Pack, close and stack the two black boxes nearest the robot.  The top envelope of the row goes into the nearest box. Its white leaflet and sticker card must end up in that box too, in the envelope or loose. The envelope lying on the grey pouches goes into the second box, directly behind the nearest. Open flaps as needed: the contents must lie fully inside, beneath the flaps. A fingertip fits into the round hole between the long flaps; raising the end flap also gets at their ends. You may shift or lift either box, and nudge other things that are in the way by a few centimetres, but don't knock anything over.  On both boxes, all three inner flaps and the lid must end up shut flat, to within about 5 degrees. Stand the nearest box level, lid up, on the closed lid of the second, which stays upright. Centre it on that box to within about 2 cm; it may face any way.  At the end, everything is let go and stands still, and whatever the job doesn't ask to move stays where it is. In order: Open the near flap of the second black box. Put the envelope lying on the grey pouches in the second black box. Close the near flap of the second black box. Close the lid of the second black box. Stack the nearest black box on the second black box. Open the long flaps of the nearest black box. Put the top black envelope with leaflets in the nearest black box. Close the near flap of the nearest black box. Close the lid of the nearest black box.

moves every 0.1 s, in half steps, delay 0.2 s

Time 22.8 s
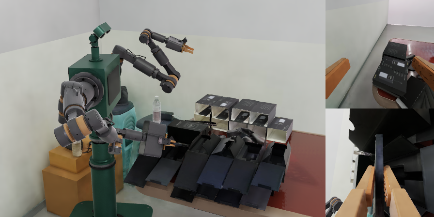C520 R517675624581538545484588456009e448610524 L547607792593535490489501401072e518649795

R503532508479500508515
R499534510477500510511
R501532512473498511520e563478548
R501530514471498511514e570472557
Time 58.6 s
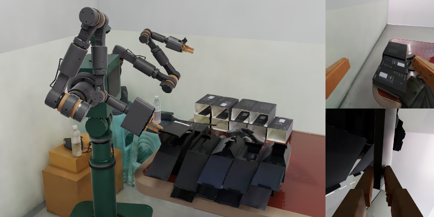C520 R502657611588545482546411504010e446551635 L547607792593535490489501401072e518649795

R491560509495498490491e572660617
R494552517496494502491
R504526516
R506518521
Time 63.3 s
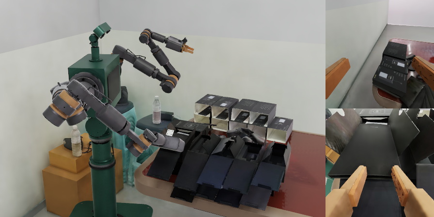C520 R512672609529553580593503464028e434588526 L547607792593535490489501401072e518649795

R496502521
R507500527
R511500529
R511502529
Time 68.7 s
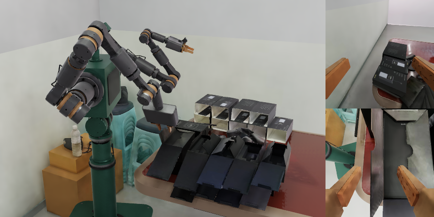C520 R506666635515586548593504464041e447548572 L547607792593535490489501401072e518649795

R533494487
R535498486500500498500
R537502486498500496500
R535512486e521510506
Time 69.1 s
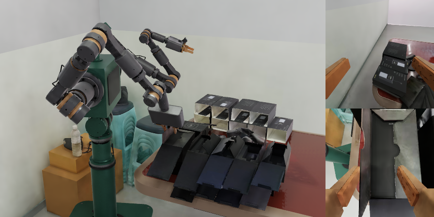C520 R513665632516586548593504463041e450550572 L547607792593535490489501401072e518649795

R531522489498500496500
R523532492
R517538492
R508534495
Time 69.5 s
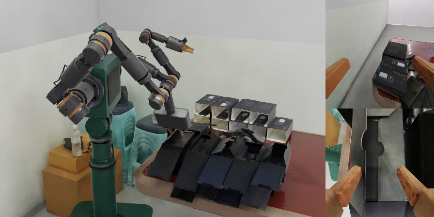C520 R519668630518587547593501463041e454552572 L547607792593535490489501401072e518649795

R502524498
R496492496502500500493
R491464493502500502493
R491456491502500504491
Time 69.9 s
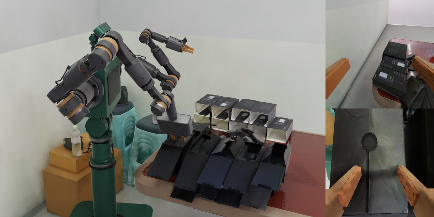C520 R521673629518586547593501463038e457555571 L547607792593535490489501401072e518649795

R493460491500500504493
R497478494
R502494498
hold
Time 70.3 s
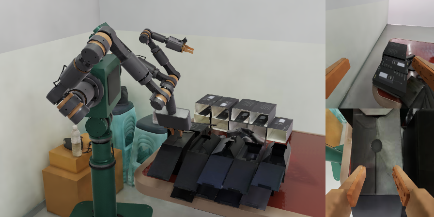C520 R519665628515586549593504463030e453552571 L547607792593535490489501401072e518649795

hold
R492508481506500497500
R482514462510500495500
R471524433518502494491
R463532413523500492491
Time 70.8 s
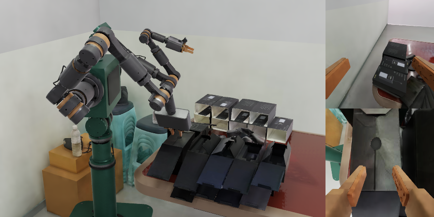C520 R518666624517584551593503464030e449556563 L547607792593535490489501401072e518649795

R456538400527502491490
R455538396529502491493
R455538394529502491491
R457540392527504491493
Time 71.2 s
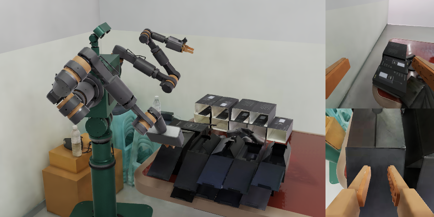C520 R509673604522572566594503466017e437570540 L547607792593535490489501401072e518649795

R457540394527504491494
R457540396527502489500
R465538413523502492492
R471538431518502494494
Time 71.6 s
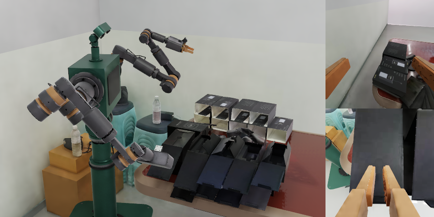C520 R499681582527555579594502466006e425588525 L547607792593535490489501401072e518649795

R482548466518502494500
R493560493518502494500
R499570512518500496500
R502574522518500496500
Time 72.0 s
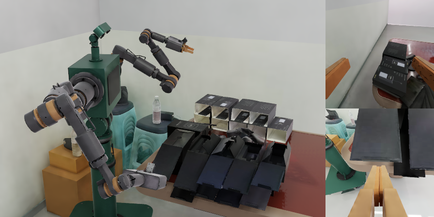C520 R496690573531541586594502465000e428598521 L547607792593535490489501401072e518649795

R506548536514500499500
R510522541510500499500
R516500543510500497500e506522495
R515492545508500499500e495518492
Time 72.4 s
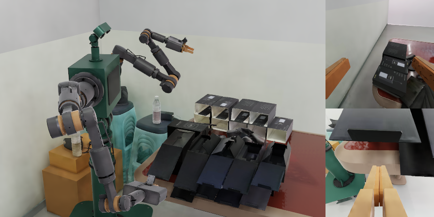C520 R498700579533531589593502465000e441606522 L547607792593535490489501401072e518649795

R506474516498500500500
R497458492490500503500
R496426480482500506500
R494400479479500506500
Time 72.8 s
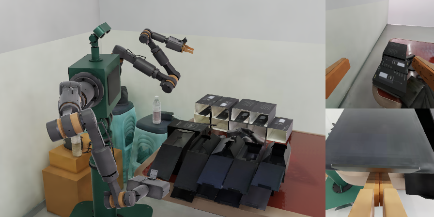C520 R499695584532532589594503465000e435605521 L547607792593535490489501401072e518649795

R503376490482500502500
R508368501486500501500
R516368522488500499500
R522372538488500499500
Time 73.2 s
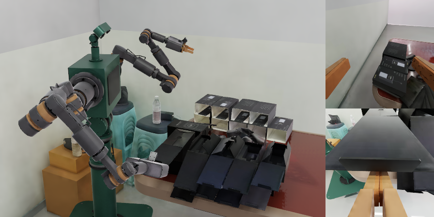C520 R498673581529546584594505465000e416594520 L547607792593535490489501401072e518649795

R528386559488498501500
R534396575488498501500
R537418591488498503500
R543432602486498503500
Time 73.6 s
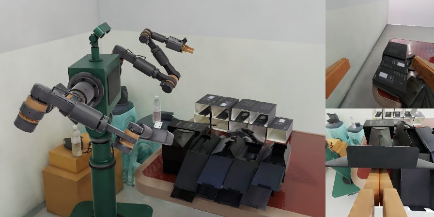C520 R504649593528554580593504465000e412585525 L547607792593535490489501401072e518649795

R544458612484498504500
R546478618482498504500
R544506620482498506500
R542524620482496506500
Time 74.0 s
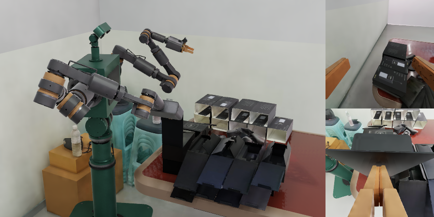C520 R514638616526563573593503464000e427569536 L547607792593535490489501401072e518649795

R538552613485496508500
R535568607487498507500
R525586588487498507500
R520594574486498505500
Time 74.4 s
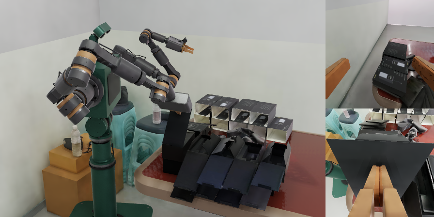C520 R523648639523572566593503465000e448561553 L547607792593535490489501401072e518649795

R511588551490498505500
R505576534492498505500
R504558518494500503500e539518528
R499544512494500503500
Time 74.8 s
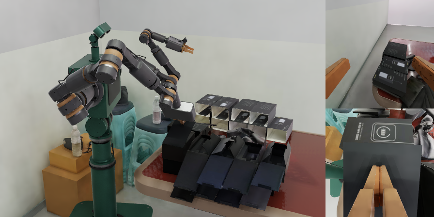C520 R527665651520577560594504465000e464564564 L547607792593535490489501401072e518649795

R499534506
R498530504
R500516502
R500504500
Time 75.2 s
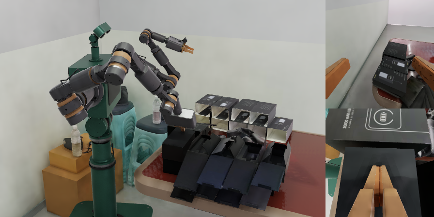C520 R527673653519579558593503465000e469566568 L547607792593535490489501401072e518649795

R498504500
R498502500
hold
hold
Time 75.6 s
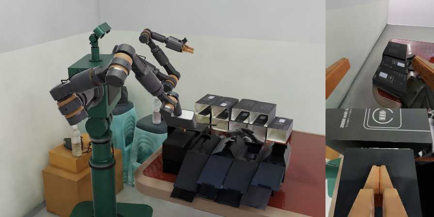C520 R527673653519579558593503464000e470567567 L547607792593535490489501401072e518649795

R500486496498498500514
R499470494498500500506
R494458481500500500510
R489452467500500500508
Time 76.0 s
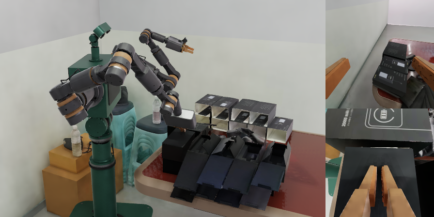C520 R527671652519580558594504465007e468565567 L547607792593535490489501401072e518649795

R487458451500502498518
R482462444500500498512
R477468432500500500519
R474470420500500500514
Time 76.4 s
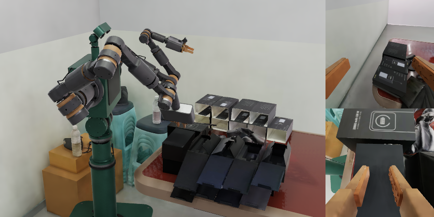C520 R523662643518580558594504465028e458560564 L547607792593535490489501401072e518649795

R471470416500500500520
R471470416500502498513
R474474420500502498518
R474474424500500500512
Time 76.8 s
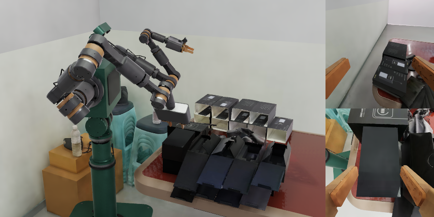C520 R517656626518580557594503465055e445557555 L547607792593535490489501401072e518649795

R482480442500500500511
R490486459502502498506
R494492481
R500496496e497492508
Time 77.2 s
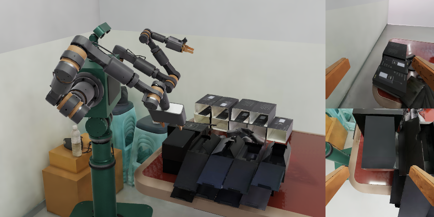C520 R513652614519580558594504465072e435557550 L547607792593535490489501401072e518649795

R500500500e503492512
hold
hold
hold
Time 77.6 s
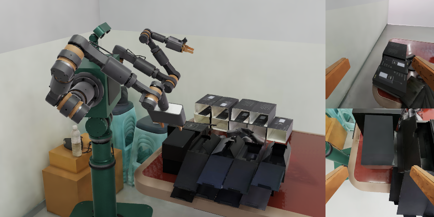C520 R513652612519579558593503465072e434557550 L547607792593535490489501401072e518649795

hold
hold
hold
hold
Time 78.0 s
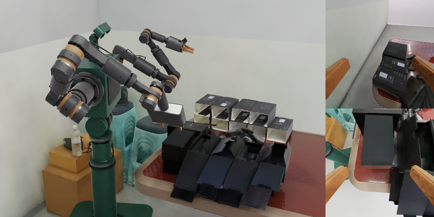C520 R513652612519579558593503465072e434557550 L547607792593535490489501401072e518649795

hold
hold
hold
hold
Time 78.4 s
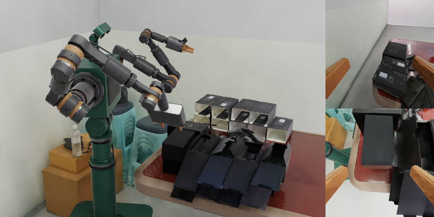C520 R513652612519579558593503465072e434557550 L547607792593535490489501401072e518649795

hold
hold
hold
hold
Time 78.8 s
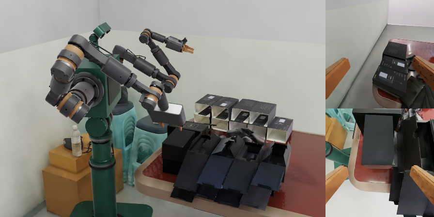C520 R513652612519579558593503465072e434557550 L547607792593535490489501401072e518649795

done
